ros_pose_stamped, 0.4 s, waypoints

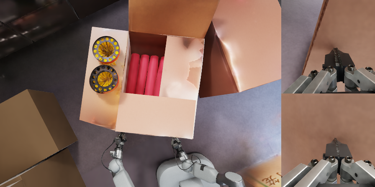R 435 62 400, 94 13 -30, 23 -92 31, 0. L 578 447 479, 80 -35 -49, -17 -91 37, 0. Camera 723 268 1794, 8 -2 -100, -24 -97 0
right_pose: {position: {x: 0.4349, y: 0.0619, z: 0.3999}, orientation: {x: 0.784, y: 0.191, z: 0.588, w: 0.058}}
right_gripper: {position: 0.0000}
left_pose: {position: {x: 0.5782, y: 0.4474, z: 0.4785}, orientation: {x: 0.863, y: 0.011, z: 0.459, w: 0.210}}
left_gripper: {position: 0.0000}

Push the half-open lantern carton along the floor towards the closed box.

right_pose: {position: {x: 0.4247, y: 0.0655, z: 0.3950}, orientation: {x: 0.785, y: 0.193, z: 0.586, w: 0.059}}
left_pose: {position: {x: 0.5696, y: 0.4524, z: 0.4710}, orientation: {x: 0.867, y: 0.013, z: 0.453, w: 0.209}}
